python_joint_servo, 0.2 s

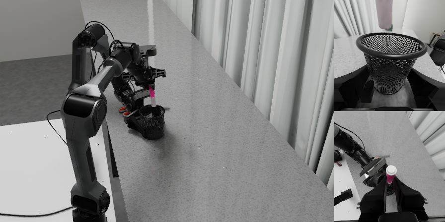R joints 55 89 -92 -4 63 -16, 250 20 193, 36 42 -83, 90 -40 18, 14. L joints -30 101 -28 44 -64 -16, 248 4 33, 34 -91 -21, -94 -35 0, 83. Camera 26 -1061 808, 21 81 -55, 97 -26 0
right.servo_j([0.955, 1.547, -1.597, -0.064, 1.099, -0.288])
right.gripper.move(0.014)
left.servo_j([-0.531, 1.765, -0.481, 0.775, -1.111, -0.276])
left.gripper.move(0.083)

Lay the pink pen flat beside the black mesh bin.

right.servo_j([0.956, 1.545, -1.595, -0.068, 1.086, -0.283])
right.gripper.move(0.000)
left.servo_j([-0.533, 1.759, -0.480, 0.774, -1.088, -0.284])
left.gripper.move(0.042)
